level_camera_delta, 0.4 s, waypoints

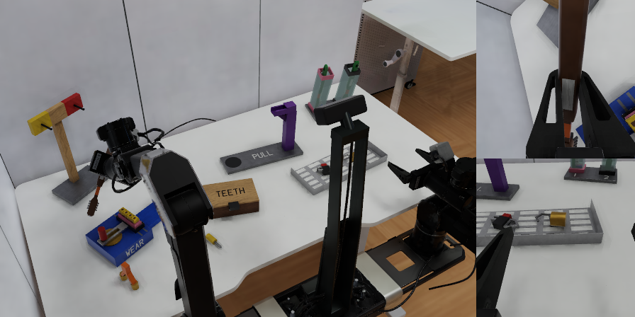R 425 809 948, -51 3 86, 86 0 51, 97. L -334 760 857, -57 60 56, 78 61 15, 17. Camera 922, -1 65 76, 100 1 0

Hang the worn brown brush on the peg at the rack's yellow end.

L474485520543475507486
